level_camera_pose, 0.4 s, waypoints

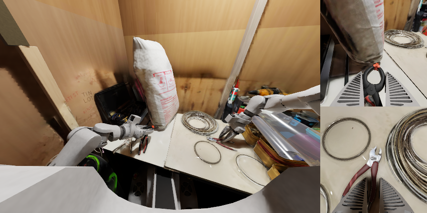R 485 559 478, -34 94 1, 3 0 100, 31. L -82 478 492, 49 56 67, 80 1 -60, 59. Base. Camera 588, 0 50 87, 100 0 0
R621640369466594501503500600031 L479620373549556567580501440059 B500500500

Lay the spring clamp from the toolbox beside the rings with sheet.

R623627362465594504517502598032 L510625366550559564579500438019
